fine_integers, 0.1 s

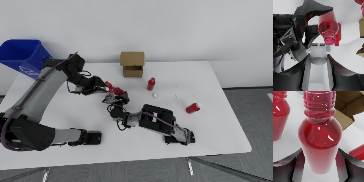R 289 83 96, 100 6 -1, 5 -86 51, 57. L 261 167 222, 0 -50 -87, 100 6 -4, 31. Camera -1 1 728, 44 -3 -90, -1 -100 3
28911,8343,9554,19300,5895,19493,5667,26100,16651,22150,18652,20036,-5394,3086

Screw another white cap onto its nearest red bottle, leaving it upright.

28658,8735,9656,19360,5777,19750,5236,27307,15951,21790,18769,20094,-5179,2630
